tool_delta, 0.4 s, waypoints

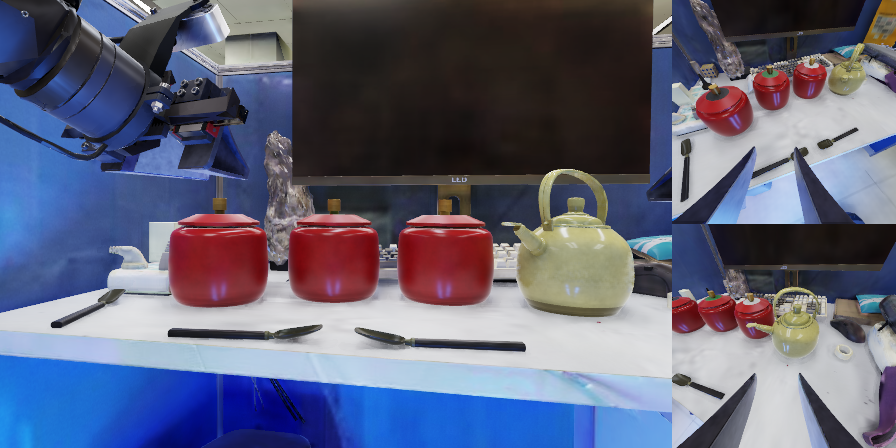R 291 -16 366, -21 31 93, 98 5 21, 45. L -100 -34 366, 45 37 82, 87 2 -49, 43. Camera 116, 0 3 100, 100 -1 0

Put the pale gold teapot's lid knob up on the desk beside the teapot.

R531524560512498492499 L537599622462492516499
